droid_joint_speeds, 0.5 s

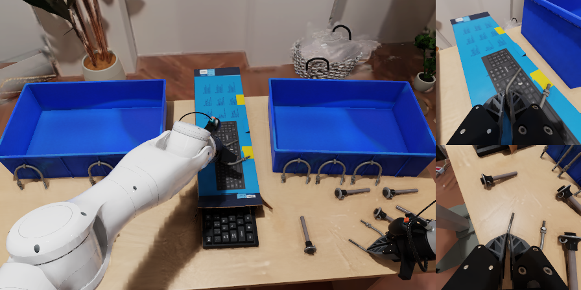R joints -80 -27 67 -76 13 8 64, 389 -365 11, 21 48 -85, 91 -41 0, 5. L joints 26 -85 -7 -37 -77 32 9, 662 -8 44, 59 -28 -76, -43 -90 -1, 5. Camera 81 -5 796, 62 0 -78, 0 -100 0

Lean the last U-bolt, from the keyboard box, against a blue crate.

[-0.13, 0.26, 0.10, -0.33, -0.02, -0.09, -0.11, 1.00, -0.04, 0.47, 0.01, -0.89, 0.02, 0.22, 0.26, 1.00]
